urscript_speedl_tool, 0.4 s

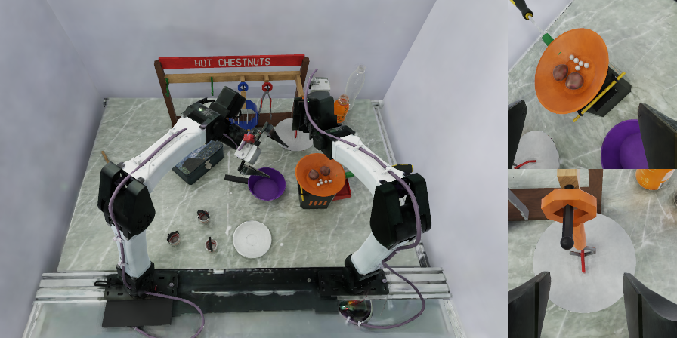R 190 746 649, -3 47 88, 100 -1 4, 54. L 76 680 443, 88 31 -37, -48 51 -71, 88. Camera 953, 3 85 52, 100 -3 0

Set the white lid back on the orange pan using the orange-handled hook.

speedl(in_tool([0.000, 0.000, -0.001, 0.00, 0.01, 0.00]), a=5) # right
rq_move(98) # right
speedl(in_tool([-0.006, 0.000, 0.001, -0.01, -0.01, -0.02]), a=5) # left
rq_move(2) # left
